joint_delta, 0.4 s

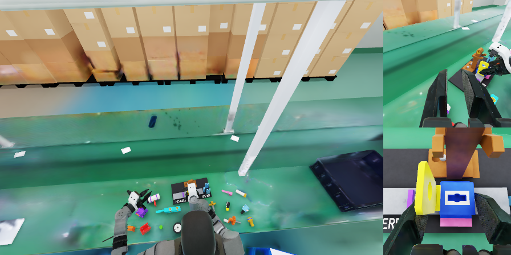R joints -35 5 24 5 46 54 -55, 327 13 45, 67 8 -74, 11 -99 -1, 53. L joints 16 73 27 -2 -64 9 -52, 283 254 234, 74 -63 -23, -65 -76 0, 17. Camera -47 25 1129, 66 -4 -75, -7 -100 -1

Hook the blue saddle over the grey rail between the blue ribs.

R524490529492480473514459 L500500500500500500500499
